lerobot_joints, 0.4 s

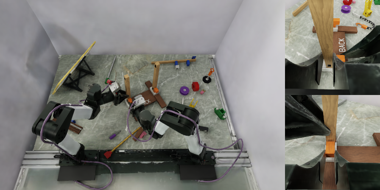R joints 60 116 34 77 31 2, 299 39 78, 87 48 -6, 48 -87 1, 18. L joints -21 92 30 49 41 8, 326 66 125, 46 -87 -15, -88 -47 0, 20. Camera -180 -11 963, 51 -2 -86, -1 -100 1
{"right_j1.pos": 60.2, "right_j2.pos": 115.8, "right_j3.pos": 34.2, "right_j4.pos": 77.2, "right_j5.pos": 30.8, "right_j6.pos": 2.1, "right_grip.pos": 21, "left_j1.pos": -21.4, "left_j2.pos": 91.5, "left_j3.pos": 29.8, "left_j4.pos": 49.2, "left_j5.pos": 40.8, "left_j6.pos": 8.2, "left_grip.pos": 23}

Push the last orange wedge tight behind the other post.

{"right_j1.pos": 60.1, "right_j2.pos": 116.6, "right_j3.pos": 34.9, "right_j4.pos": 74.5, "right_j5.pos": 31.1, "right_j6.pos": 3.9, "right_grip.pos": 0, "left_j1.pos": -21.7, "left_j2.pos": 91.4, "left_j3.pos": 29.6, "left_j4.pos": 49.1, "left_j5.pos": 39.2, "left_j6.pos": 8.4, "left_grip.pos": 0}
